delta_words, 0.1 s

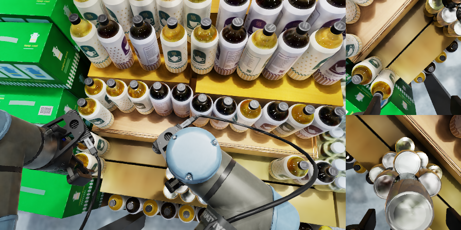R 7 583 34, 0 100 0, 79 0 61, 88. L -283 529 63, 0 100 0, 61 0 -80, 87. Camera 950, -7 94 33, 100 8 0

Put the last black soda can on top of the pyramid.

R right 35 up 28 near 6 close 1 L right 0 tipaway 0 open 1
